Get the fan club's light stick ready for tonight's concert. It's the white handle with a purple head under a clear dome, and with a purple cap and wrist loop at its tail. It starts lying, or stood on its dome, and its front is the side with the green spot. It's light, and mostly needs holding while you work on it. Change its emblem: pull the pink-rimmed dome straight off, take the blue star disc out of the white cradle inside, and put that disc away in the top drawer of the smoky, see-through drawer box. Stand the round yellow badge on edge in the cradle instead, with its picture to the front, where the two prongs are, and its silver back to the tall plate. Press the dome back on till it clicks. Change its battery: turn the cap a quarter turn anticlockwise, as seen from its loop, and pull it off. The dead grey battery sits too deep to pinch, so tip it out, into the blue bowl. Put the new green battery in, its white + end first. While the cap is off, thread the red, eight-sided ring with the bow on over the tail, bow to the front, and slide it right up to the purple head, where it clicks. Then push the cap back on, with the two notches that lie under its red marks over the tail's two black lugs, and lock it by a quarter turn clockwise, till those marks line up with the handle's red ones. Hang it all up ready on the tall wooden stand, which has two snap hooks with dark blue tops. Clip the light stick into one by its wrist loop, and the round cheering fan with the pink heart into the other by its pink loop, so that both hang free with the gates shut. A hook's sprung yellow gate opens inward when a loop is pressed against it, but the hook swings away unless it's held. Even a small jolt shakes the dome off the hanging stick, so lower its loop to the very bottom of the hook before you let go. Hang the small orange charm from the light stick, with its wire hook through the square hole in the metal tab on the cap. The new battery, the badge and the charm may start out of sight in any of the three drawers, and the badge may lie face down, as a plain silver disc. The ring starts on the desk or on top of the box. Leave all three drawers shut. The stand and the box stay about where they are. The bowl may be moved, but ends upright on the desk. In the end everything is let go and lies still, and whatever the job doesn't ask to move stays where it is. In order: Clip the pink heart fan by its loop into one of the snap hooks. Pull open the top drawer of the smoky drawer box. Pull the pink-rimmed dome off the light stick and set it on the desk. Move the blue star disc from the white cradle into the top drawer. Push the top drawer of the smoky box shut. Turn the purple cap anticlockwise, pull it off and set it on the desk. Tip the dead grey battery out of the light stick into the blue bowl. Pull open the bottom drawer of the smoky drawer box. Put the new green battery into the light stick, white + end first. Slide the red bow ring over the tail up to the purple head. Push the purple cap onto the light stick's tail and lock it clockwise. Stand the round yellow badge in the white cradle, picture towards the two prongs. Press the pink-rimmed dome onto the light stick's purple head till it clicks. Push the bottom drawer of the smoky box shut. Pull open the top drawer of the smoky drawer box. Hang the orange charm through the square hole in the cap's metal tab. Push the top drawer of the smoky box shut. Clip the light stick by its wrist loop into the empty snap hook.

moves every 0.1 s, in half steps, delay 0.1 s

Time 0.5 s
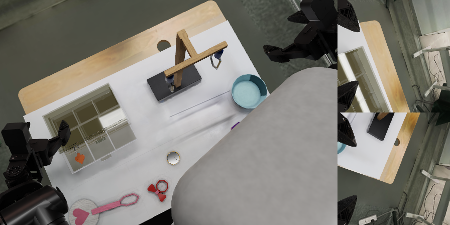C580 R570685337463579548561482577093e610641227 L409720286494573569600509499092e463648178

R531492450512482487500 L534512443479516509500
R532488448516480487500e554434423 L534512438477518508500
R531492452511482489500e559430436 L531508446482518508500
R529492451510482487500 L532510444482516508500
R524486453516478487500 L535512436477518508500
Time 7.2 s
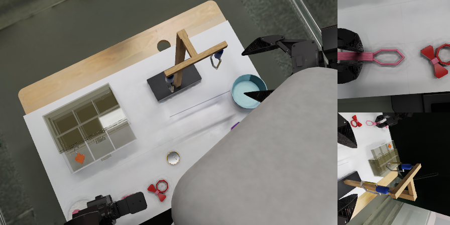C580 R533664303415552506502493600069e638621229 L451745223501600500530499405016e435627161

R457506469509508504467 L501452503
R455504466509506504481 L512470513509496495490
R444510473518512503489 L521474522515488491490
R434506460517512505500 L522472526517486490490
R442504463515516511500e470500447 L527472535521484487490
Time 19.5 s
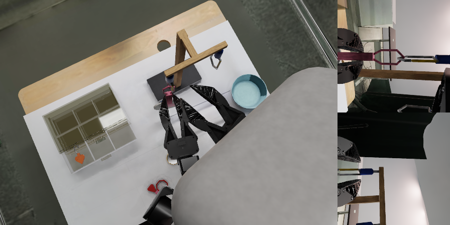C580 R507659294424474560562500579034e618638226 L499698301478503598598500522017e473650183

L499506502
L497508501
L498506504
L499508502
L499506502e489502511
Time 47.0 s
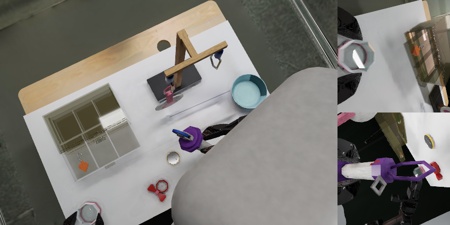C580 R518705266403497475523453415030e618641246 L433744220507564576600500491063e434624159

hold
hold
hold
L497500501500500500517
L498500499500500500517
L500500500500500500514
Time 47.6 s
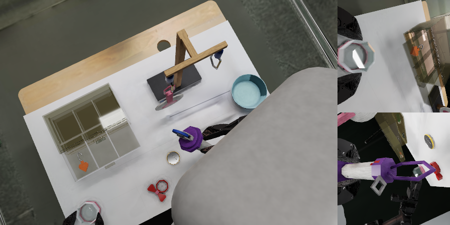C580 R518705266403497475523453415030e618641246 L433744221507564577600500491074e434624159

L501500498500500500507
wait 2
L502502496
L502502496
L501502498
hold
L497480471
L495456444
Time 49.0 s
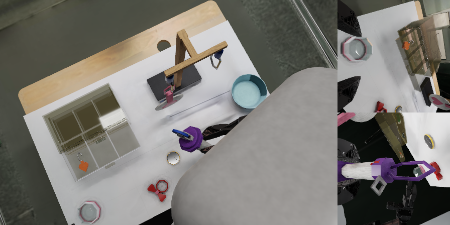C580 R518705266403497475523453415030e618641246 L441729216513562578599495487078e426611156

L584444543504510484500
L586444542504512484500
L582446542503512486500
L570452540503510486483
L559458540503508488483
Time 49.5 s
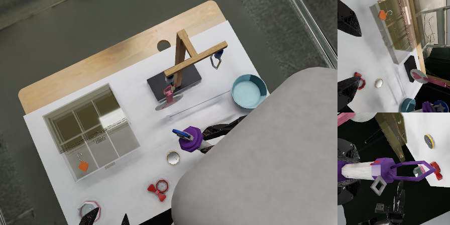C580 R518705266403497475523453415030e618641246 L461715228528556578596484478075e420605158

L549466533502506490486
L548464535503506488494
L549464538503506486500
L547464539503504486500e501498498
L547466539502502484500
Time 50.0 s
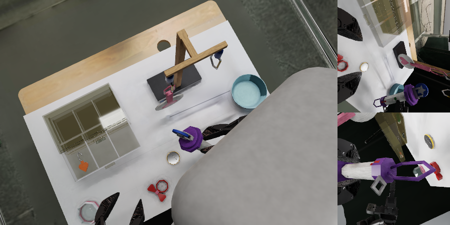C580 R518705266403497475523453415030e618641246 L473707237537551578593474472061e418603160

L550464542502500479500
L551462545503500477500
L530476532503500488500
L528478533503500488500
L537472541501500481500
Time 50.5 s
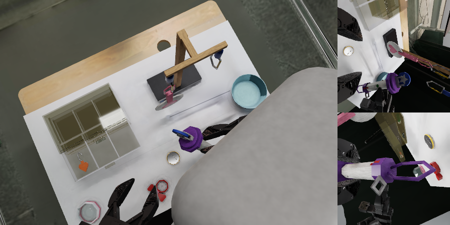C580 R518705266403497475523453415030e618641246 L484699246545543578587459473061e419606160

L546462551503500477500
L544462551505500478500
L544464551505500478500
L539468546502500479500
L526478532503500488500
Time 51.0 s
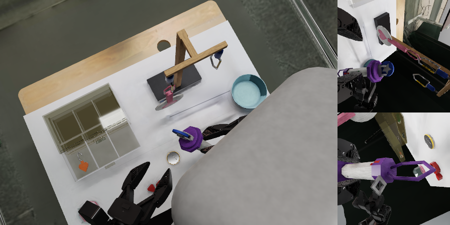C580 R518705266403497475523453415030e618641246 L494692257551533579579445472061e421610160

L522480526502500490500
L522482524500500489500
L520480525502500490500
L518486520504500491500
L515488515503500493500
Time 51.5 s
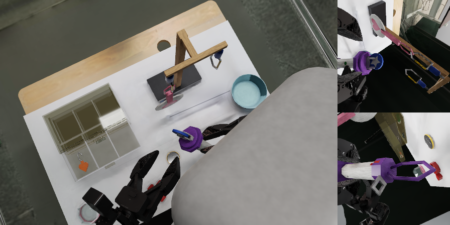C580 R518705266403497475523453415030e618641246 L499688263553528580574439471061e423614161

L511492511500500494500
L511494511
L513492512500502496500
L511490511500502494500
L510490508
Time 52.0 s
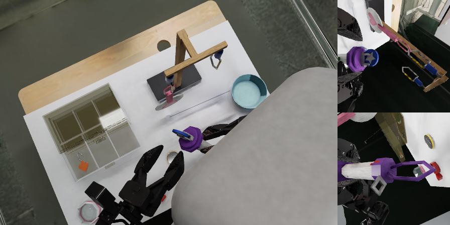C580 R518705266403497475523453415030e618641246 L501686266555525580571436471061e425616161

L507496505e509506495
L504498502e508504492
hold
hold
L504498500
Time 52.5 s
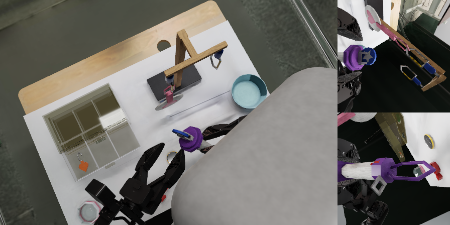C580 R518705266403497475523453415030e618641246 L501686266555525580571436471061e426617161

L504498500
hold
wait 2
L511504511
L519506523
L517506527
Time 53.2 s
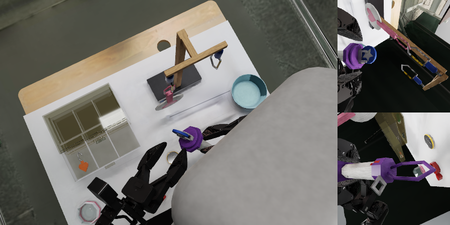C580 R518705266403497475523453415030e618641246 L503686268556525579571435471061e427619161

L513506521
L511508515
L506506511
L505504509
L507506509
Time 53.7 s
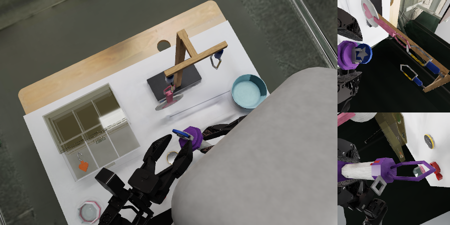C580 R518705266403497475523453415030e618641246 L506687272555524580571436471061e429623162

L508506512
L508506512
L505506509
L501504503500498500469
L500504500500498500469
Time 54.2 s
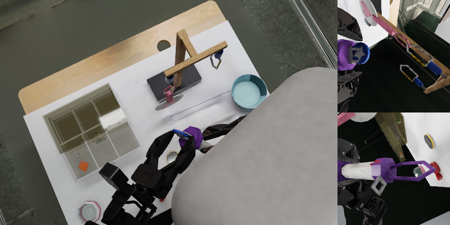C580 R518705266403497475523453415030e618641246 L507687275555524580571436471049e431625163

L501504498500500500476
L502502496500500500489
L502502496500500500489
L502502496500500500489
L502502496
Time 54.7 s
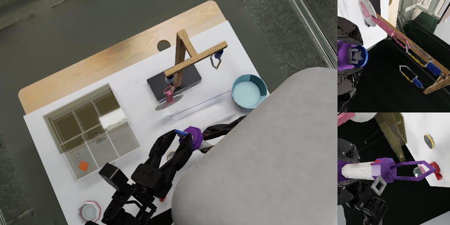C580 R518705266403497475523453415030e618641246 L507687275555524580571436471043e431625163

L502502496
L502502496
L502502496
L503504497
L503504499
L503502499
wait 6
L488484504
L475468509
L463456517
R503502503 L457456521
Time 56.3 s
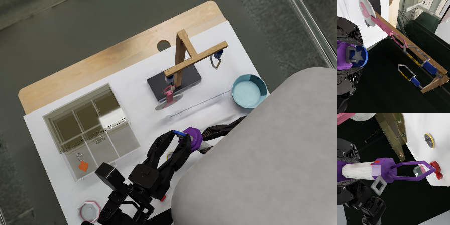C580 R517705266403497475524453415030e618641246 L505683275555525580570435471043e427621164

L453484513488492502490
L453510504474486500490
L455520499470486499490
L454522496468484498490
L453524498468484500490
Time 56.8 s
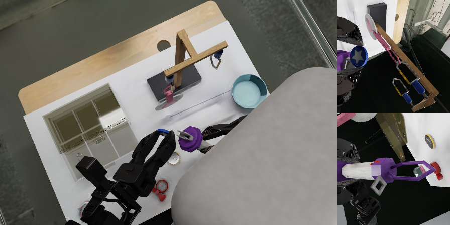C580 R518705266403497475523453415030e618641246 L494686275547542577571430495043e420614165

L455524499470484500490
L452524502470484499490
L452524502470484499490
L448524505471482501490
L451522504470482500490
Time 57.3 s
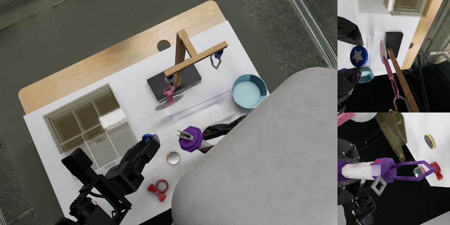C580 R518705266403497475523453415030e618641246 L483696271537567565567433531043e416610168

L451524504470484499490
L448522506472484499490
L444526505470482500490
L448526506470482500490
L448526506470482500490e507526514
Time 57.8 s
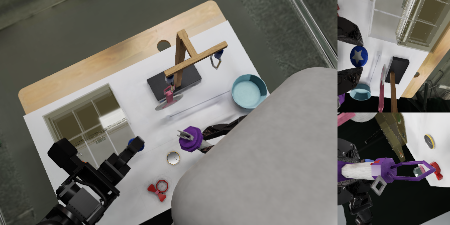C580 R518705266403497475523453415030e618641246 L474704269532582548561444556043e416611171

L448526506470482500490
L447526508470482499490
L447526508470482499490
L446528506470480500490
L448528505470480500490
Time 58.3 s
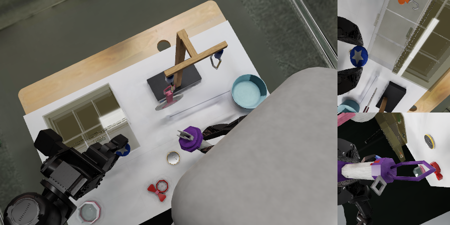C580 R518705266403497475523453415030e618641246 L463712267528593525550464579043e418618177

L452530502468482498490
L451530504468482498490
L451530504468482500490
L454530502468482500490
L460534503472484499490
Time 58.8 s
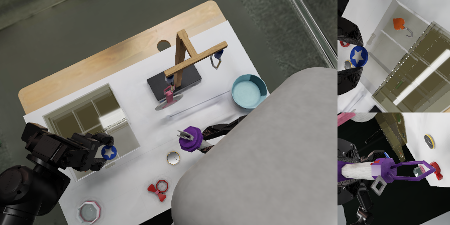C580 R518705266403497475523453415030e618641246 L452720264528596499537490592043e420625186

L466538503477486499490
L480524502487490499490
L489522506497494501490
L491526505
L494528504
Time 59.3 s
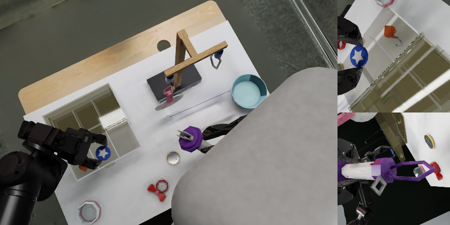C580 R518705266403497475523453415030e618641246 L448728264529595491532499595043e423630194

L494522504e496498516
L494516504e495496513
L490512502
L490512502
L493514506
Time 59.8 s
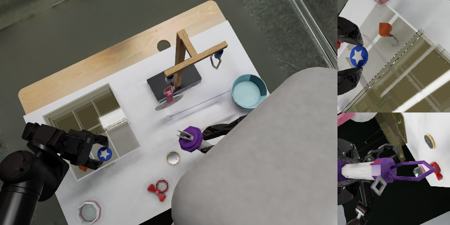C580 R518705266403497475523453415030e618641246 L448732264529595491531500595043e423630195

L493514506
L495508507
L495502507
L493500506
L494500504
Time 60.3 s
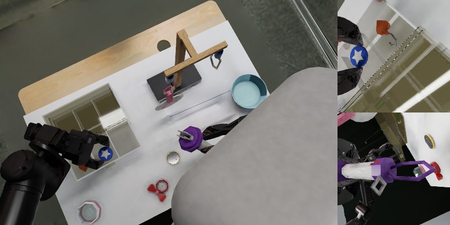C580 R518705266403497475523453415030e618641246 L448734264529595491531499595043e424631196

L494500504
L494500504
L494500504
L494500504
L494500504
L492500503
L495500502
L496500500
L496500500
L496500500
L496500500
L496500500
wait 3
L498500499498500499514
L498500499498500499508
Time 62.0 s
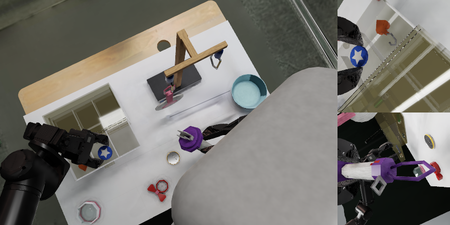C580 R518705266403497475523453415030e618641246 L448734265529595491530499595047e424631197

L499500497500500500505
hold
hold
L503500497
R500500500457498489490 L503500497
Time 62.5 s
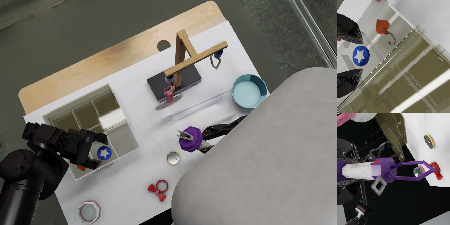C580 R518705266403497475523453415030e619641247 L447734265529595492530499595049e423630196

R500500500416496478490
R499490497406496476490 L503472499
R494490500408496477490 L503442499
R495492502408496477490 L510438498509506504500
R496494505406496476490 L515450489516512509500
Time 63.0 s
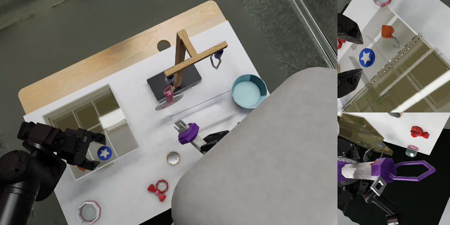C580 R518705265403498475505400491030e621639256 L447725264525597494532497595049e421626190

R497496507406498476490 L526468474521516513500
R497498507406498476490 L527478472527518518500
R494500508406498476490 L532482464527520518500
R495502511407498474490 L535480462527520518500
R495506522451506471490 L535482462527520518500
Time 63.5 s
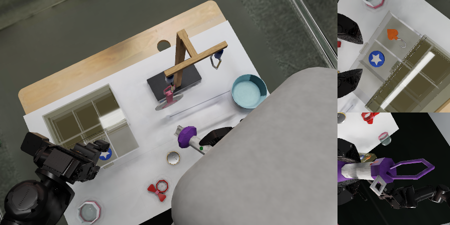C580 R517705266403500475483428567030e618640262 L450719258507598517548482586049e417617177

R499512530496510468490 L538486460526520515500
R507506525507512468490e586460453 L536490461524520514467
R506502518507512468490e581454460 L533494462524520516467
R503498508507508468490 L530500465524520516475
R501496509507508468490 L530506465524520516490
